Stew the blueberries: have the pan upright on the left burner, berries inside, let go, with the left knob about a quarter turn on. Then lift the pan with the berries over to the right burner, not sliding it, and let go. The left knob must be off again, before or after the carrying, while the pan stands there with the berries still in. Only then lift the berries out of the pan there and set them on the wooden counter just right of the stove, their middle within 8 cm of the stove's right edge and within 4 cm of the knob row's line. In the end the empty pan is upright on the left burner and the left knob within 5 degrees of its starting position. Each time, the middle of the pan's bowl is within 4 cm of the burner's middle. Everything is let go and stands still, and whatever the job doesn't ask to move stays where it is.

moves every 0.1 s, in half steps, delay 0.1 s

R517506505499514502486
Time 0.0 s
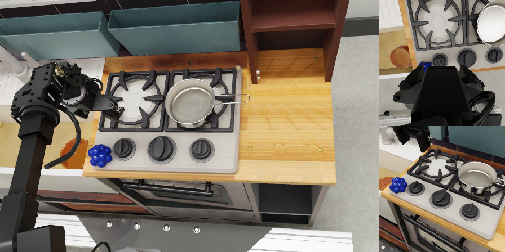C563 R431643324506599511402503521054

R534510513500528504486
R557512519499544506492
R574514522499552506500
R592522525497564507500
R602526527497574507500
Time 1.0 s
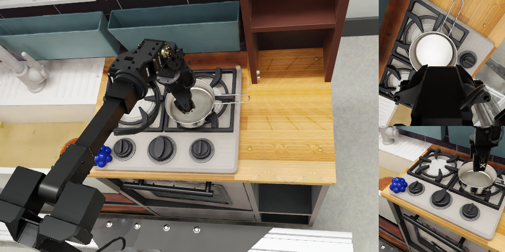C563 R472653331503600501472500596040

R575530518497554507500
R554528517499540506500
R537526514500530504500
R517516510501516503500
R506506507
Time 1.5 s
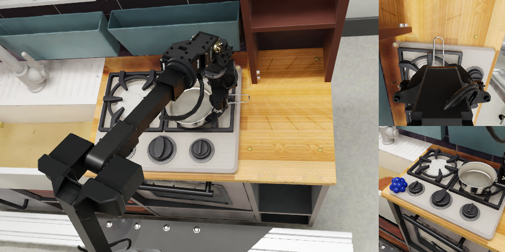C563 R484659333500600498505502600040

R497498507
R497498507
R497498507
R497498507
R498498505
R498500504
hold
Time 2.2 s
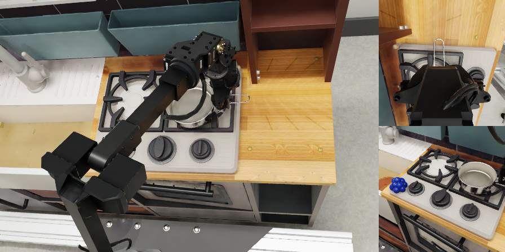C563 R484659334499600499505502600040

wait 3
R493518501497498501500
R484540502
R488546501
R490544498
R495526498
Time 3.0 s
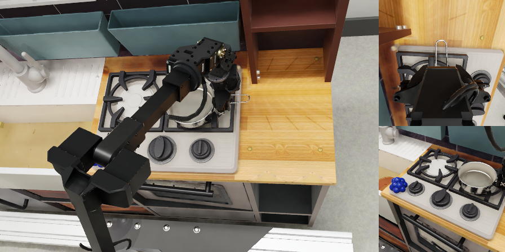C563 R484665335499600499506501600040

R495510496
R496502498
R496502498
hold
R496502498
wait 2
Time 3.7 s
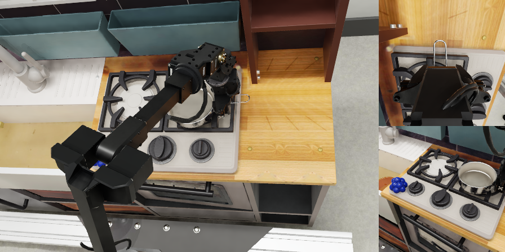C563 R483667334499600498505502600040

hold
hold
R500500500500498500460
R500500500500498500460
R500500500498500499474
R500498500500500500480
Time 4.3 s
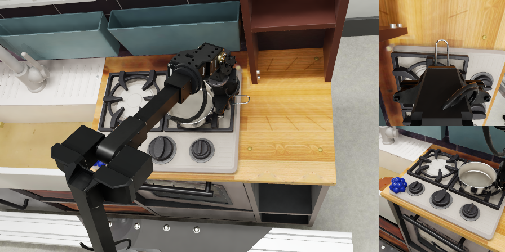C563 R483667334499600498505502600021

R500500500500500500480
R500500500500498500480
R499472502
R496444505500502500490
R464446508500504500490
R437450518503506499490
R407468527503504499490
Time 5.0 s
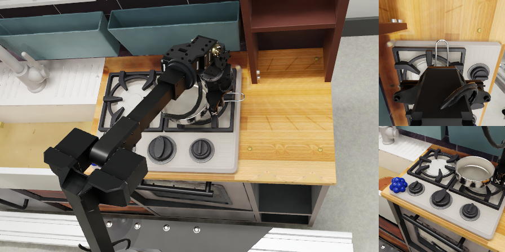C563 R477661335498600496509504599021

R395486535504504500490
R392498537504504500490
R392508536502504501490
R420530524500502500490
R445550511497502501490
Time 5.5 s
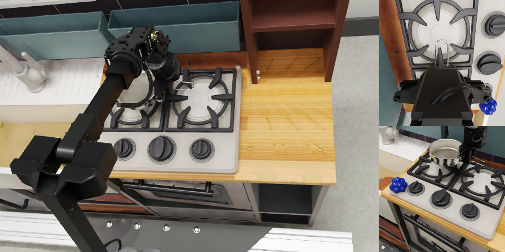C563 R453660343499600499514501599021

R475548502
R494536499
R502516501
R502506501
hold
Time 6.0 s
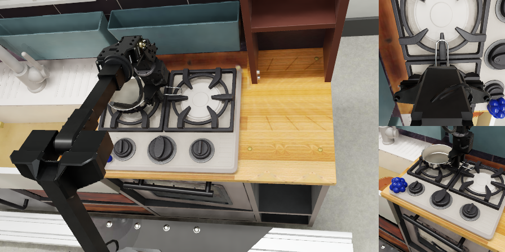C563 R450667344498600498514503599021

hold
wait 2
R502500501502502501534
R502500501502502501534
R502474501502502501527
R501450503503500499508
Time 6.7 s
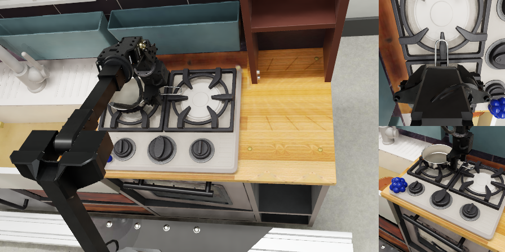C563 R449667344498600498515502599052

R490446489498502499500
R479440478
R451460458503502499500
R424478445504504500500
R408498431501502498500
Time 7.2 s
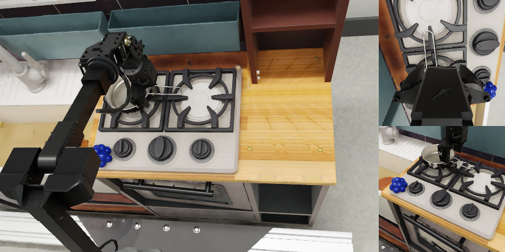C563 R442658336497600498522503598053

R407506428502500501500
R412512428500498500500
R415514434500500500500
R428516446
R438516453502498501500
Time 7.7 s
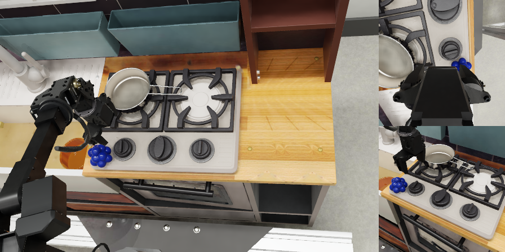C563 R422662321497600498525503597053

R457520464500500500500
R468524473
R484516486
R493506495
hold
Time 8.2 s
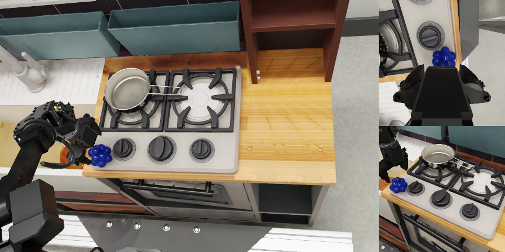C563 R415665315497600499526502597053

hold
R498516499
R500534500
R501542498
R500544496496496498500
R500526496
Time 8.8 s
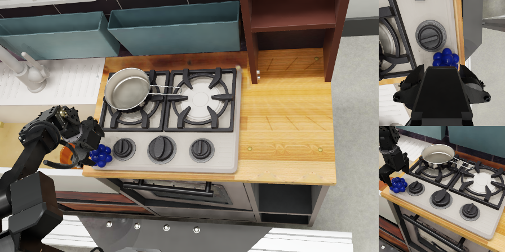C563 R415671316496600501526500597053

R499512497
R499504497
hold
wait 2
R498502499498500499460
R500502500498500499460
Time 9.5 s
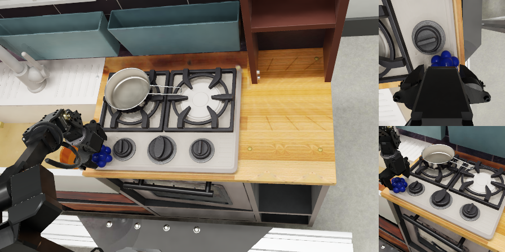C563 R415673315497600500526501597042

R500498500500498500460
R500500500500500500460
R499500502500500500460
R504474506501494498490
R507450510503488499490
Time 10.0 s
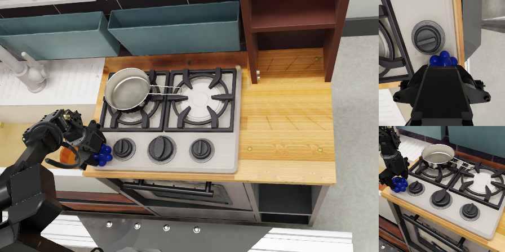C563 R415673315497600498525503597041

R513432521504470500490
R516420533506454501490
R532430560504442502490
R548444585502436501490
R559464598503438499490
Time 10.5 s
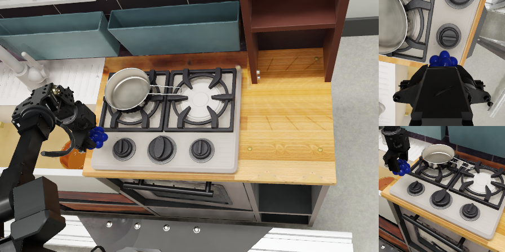C563 R420656325498600498477501597041

R563484600501438498490
R558496587499446497490
R552500575499456497490
R538510552498466499490
R530516537499474497490
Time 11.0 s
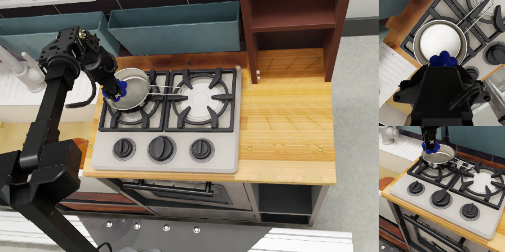C563 R431655345500600498435501576041

R519510517499488497490
R512502507
R510496502
R508496501
R508498501
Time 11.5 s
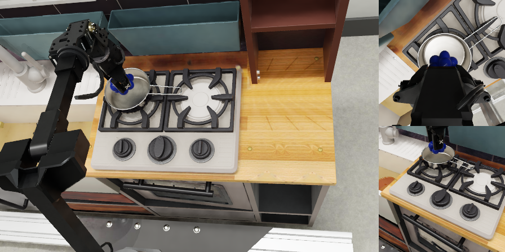C563 R432656347501600498431502572041

R508496501
R506498501
R504498500
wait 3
R498518499499500502490
R496536498
R497548497
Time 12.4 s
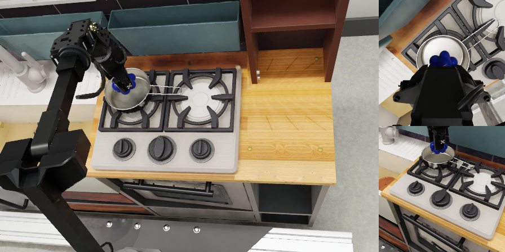C563 R433658348501600498431502572041

R497556497
R499544497
R499532497
R498518499
R496510498
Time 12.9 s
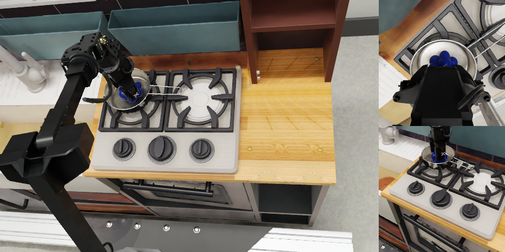C563 R433666347501600497431503572041

R498506499
R498504499
R498504499
R499506497
hold
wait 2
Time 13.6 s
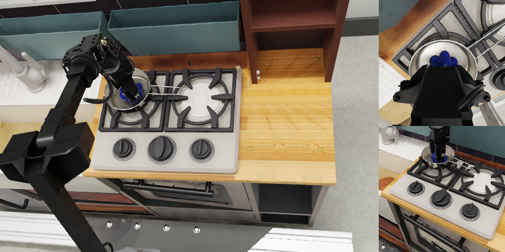C563 R433667347501600497431503572041

R500502500501500503514
R500500500501500503509
R499472502502502501507
R497444503
R491438476500478500500
R483436455502456501500
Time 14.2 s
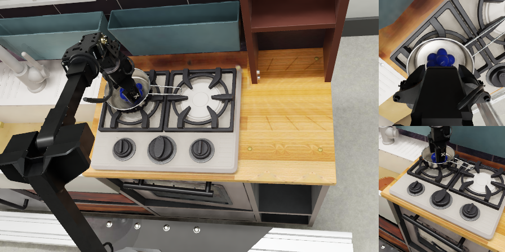C563 R433662346501600496427504568049

R478468420504440502500
R475502397506430501500
R474526395504432500500
R477534404502438501500
R483546434500450500500
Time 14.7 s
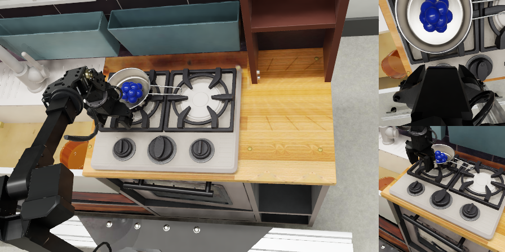C563 R430664324503600498402504517049

R488554458497460501500
R494542480497478501500
R495530491
R495516498
R495506498
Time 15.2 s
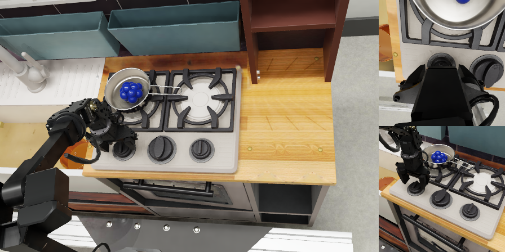C563 R429672320503600499400503500049

R496500498
R496500500
R496500500
R496500500
R496498500
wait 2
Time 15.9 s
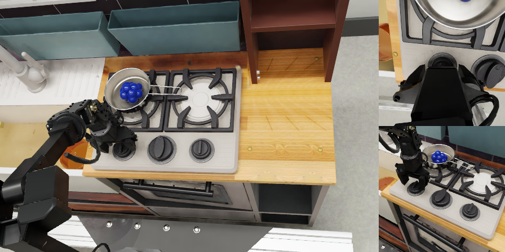C563 R428673319503600499400503500049

hold
R500500500500500500460
R500500500500500500460
R498500499500500500465
R500500500500500500484
R498500499500500500494
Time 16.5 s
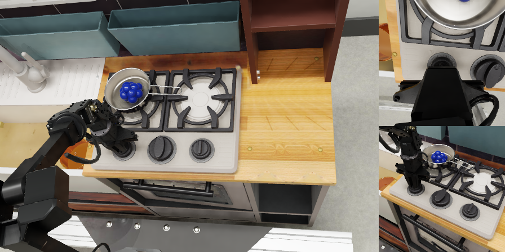C563 R429673319503600499400503500007

R498500499500500500494
R498500499500500500494
R502500501500524500494
R504500502500548500494
R504500502500576500494
R502502501500594500494
R502498501500602500494
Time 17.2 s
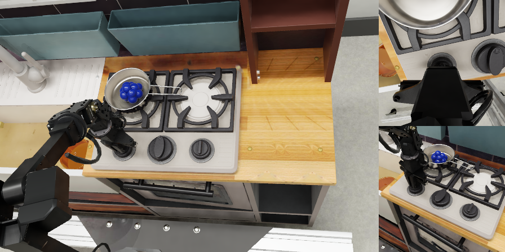C563 R429673319502600497412503548007

R500492504502604501494
R501494503502602501494
R501496503502600501494
R499498502502580501494
R498498504502562501494
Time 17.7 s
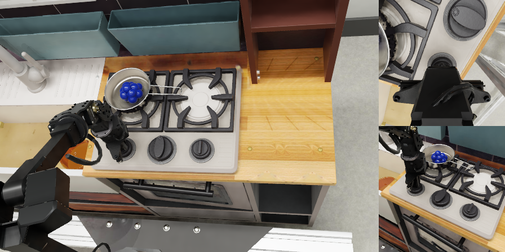C563 R429673318499600497482502598007

R500498504502538501494
R500498504502520501494
R498496504502510501494
R498496504
R500498504
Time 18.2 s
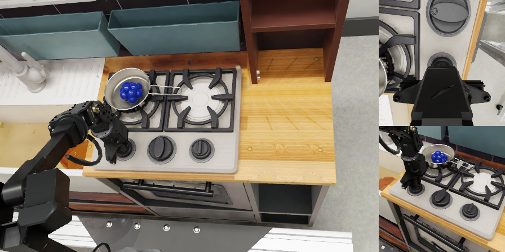C563 R428673318498600498500502600007

R500498504
R498498504
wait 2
R499498502502500501534
R500498500500502500534
R502480501499500497526
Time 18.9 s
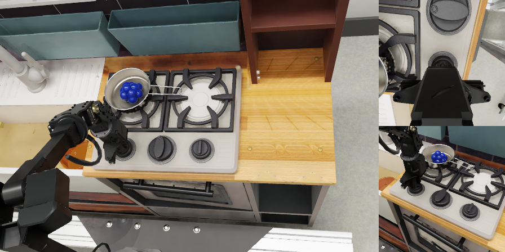C563 R428673318497600499501501600033

R504460502498500499507
R515444515501502498500
R527432527
R548446550502504496500
R569460567499510497500
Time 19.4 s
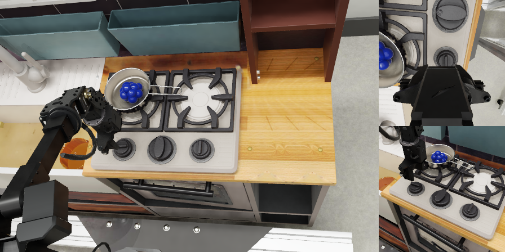C563 R430661323497600498504502600040

R580480577497512497500
R582496576495512496500
R572506565496510498500
R563508556496508498500
R548514541499506497500
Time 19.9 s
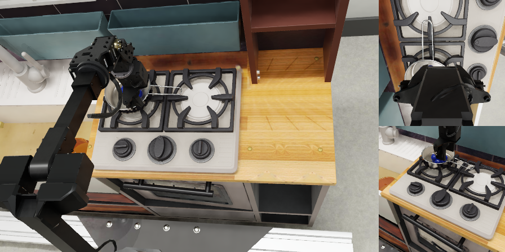C563 R445657341497600499513501599040

R536522531501504498500
R522516514
R515506505
R511502500
R511500500
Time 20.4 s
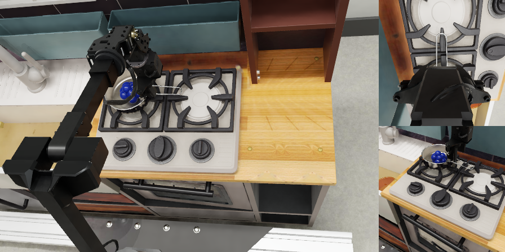C563 R448660344497600499515502599040

R511500500
R511500500
R509500500
R507500499
R503500499
hold
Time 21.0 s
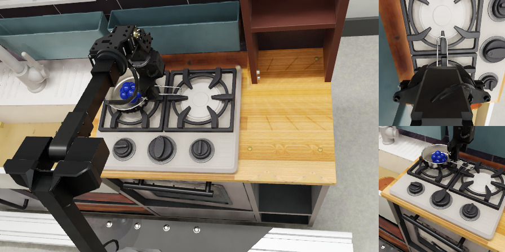C563 R450659344498600499515501599040

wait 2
R495520498498502499500
R490538493
R492546494
R494542493
R497526497
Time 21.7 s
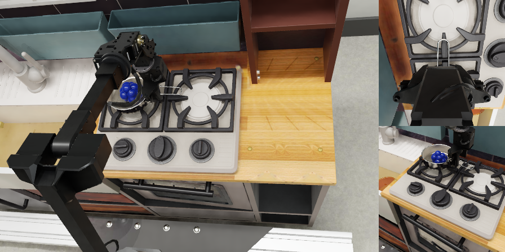C563 R450666345498600500515500599040

R497510497
hold
hold
R496502498
hold
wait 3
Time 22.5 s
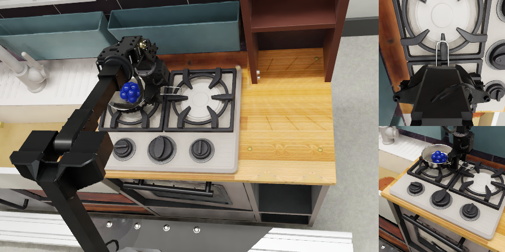C563 R450667344498600499515501599040

hold
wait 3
R500500500499500502460
R500500500499500502460
R500500500500500500475
R500500500498500499480
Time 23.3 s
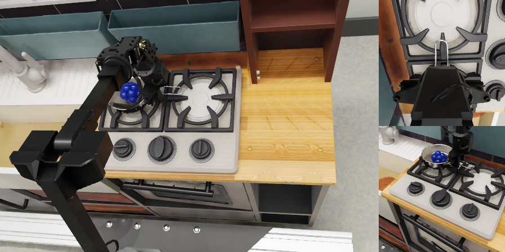C563 R449667344498600499515501599021

R502500501500500500480
R500500500499500502480
R504474500500502500490
R513450501
R533444495
R554444497
R584460489504506500490
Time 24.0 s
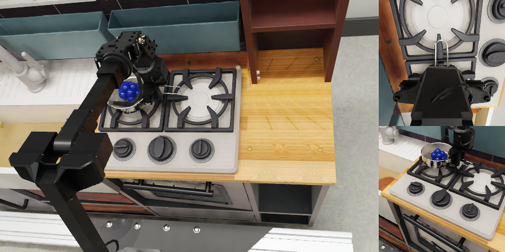C563 R453662343498600495515505599021

R601484484503508499490
R608494478502508501490
R610492479502508501490
R604500483503508499490
R598510486505508498490
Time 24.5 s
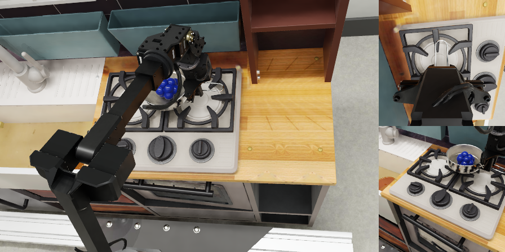C563 R476659339498600498520502598021

R567532488
R541544487500504500490
R518536493
R509526495
R503512499
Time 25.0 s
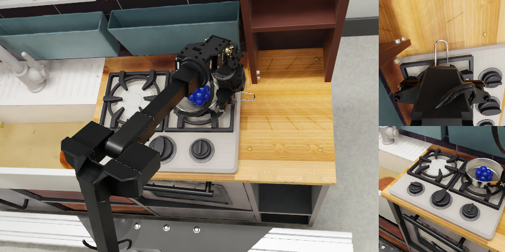C563 R486667337498600498523502597021

hold
hold
hold
hold
hold
R501500498500500500514
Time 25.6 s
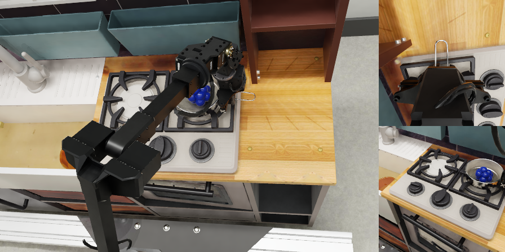C563 R486667337498600499523501597021

R501500498500500500512
R502474501500500500510
R502446505
R477440497501496498500
R452444490501494498500
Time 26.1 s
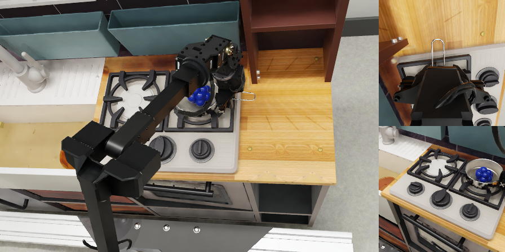C563 R485664336497600497523504597032

R420456482504492500500
R392476476505490502500
R381490472506490501500
R380494469504488500500
R379496466504488502500
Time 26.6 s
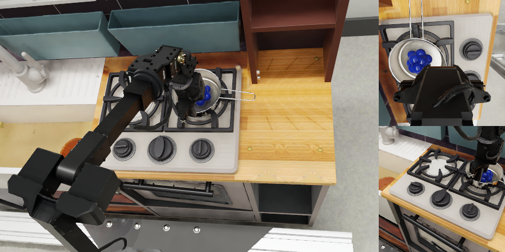C563 R463660328498600497513504599032

R379500466504488502500
R379504466502488501500
R381508467502486501500
R396522469502488501500
R410534471499490502500
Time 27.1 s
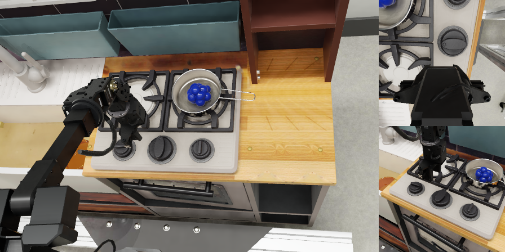C563 R436664320499600497504503600032

R441542480499492502500
R465546489499494502500
R485536495
R493526497
R495510502
